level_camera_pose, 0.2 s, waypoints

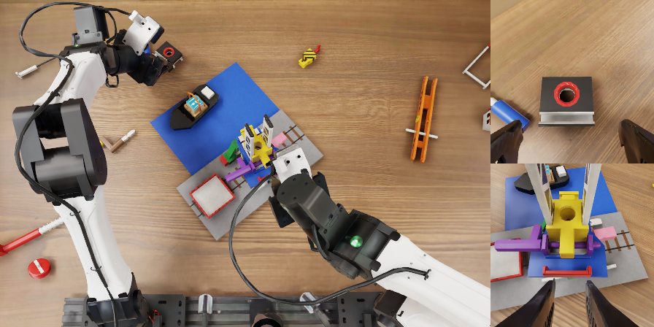R 58 742 211, -33 68 66, 89 0 45, 24. L -219 831 535, 47 71 52, 75 0 -66, 73. Camera 890, -1 95 31, 100 1 0
R514685303467568566589500545024 L445708384547571552575500434073

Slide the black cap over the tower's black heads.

R514685303467568566589500545023 L446709385547571552575499434073
